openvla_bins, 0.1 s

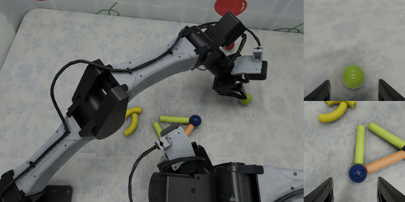R 50 127 575, -27 -19 94, 85 -50 14, 49. L 255 -37 677, 72 48 50, -28 86 -43, 51. Camera 678, -1 -41 -91

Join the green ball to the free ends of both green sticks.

128 128 128 128 128 128 128 128 129 129 127 128 129 134
